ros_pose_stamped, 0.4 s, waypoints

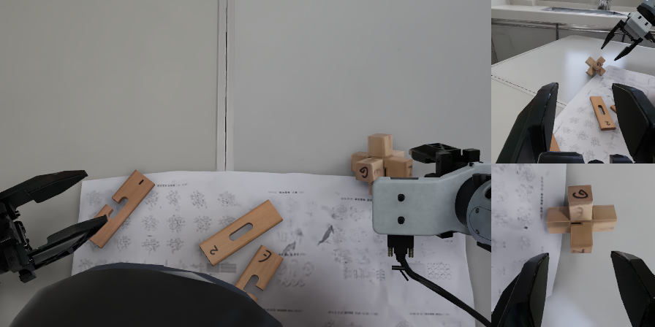R 326 -159 76, 45 35 -82, 84 16 52, 45. L 231 147 143, 57 -82 -1, -82 -57 4, 43. Camera 72 -23 737, 34 5 -94, 16 -99 0
right_pose: {position: {x: 0.3261, y: -0.1587, z: 0.0757}, orientation: {x: 0.583, y: 0.756, z: 0.287, w: 0.075}}
right_gripper: {position: 0.0449}
left_pose: {position: {x: 0.2313, y: 0.1468, z: 0.1430}, orientation: {x: 0.638, y: -0.314, z: 0.616, w: 0.339}}
left_gripper: {position: 0.0426}

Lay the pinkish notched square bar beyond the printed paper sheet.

right_pose: {position: {x: 0.3450, y: -0.1477, z: 0.0474}, orientation: {x: 0.571, y: 0.762, z: 0.297, w: 0.076}}
left_pose: {position: {x: 0.2316, y: 0.1467, z: 0.1451}, orientation: {x: 0.635, y: -0.313, z: 0.619, w: 0.340}}
left_gripper: {position: 0.0418}
